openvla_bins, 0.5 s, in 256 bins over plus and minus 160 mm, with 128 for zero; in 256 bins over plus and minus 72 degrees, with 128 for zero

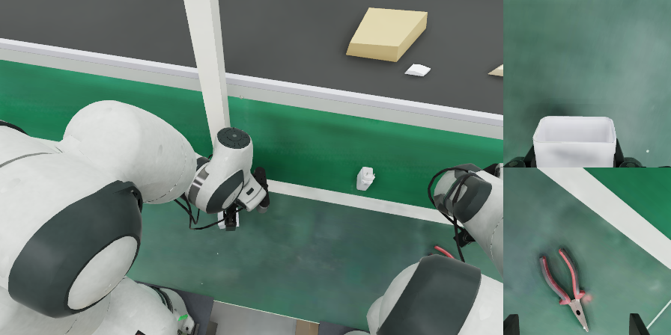R 551 165 790, 19 49 85, 89 -44 6, 89. L -66 146 934, -8 59 80, 9 80 -59, 56. Camera 950, 0 -46 -89

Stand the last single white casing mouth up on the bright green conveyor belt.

128 128 128 128 128 128 253 64 107 134 122 161 123 45
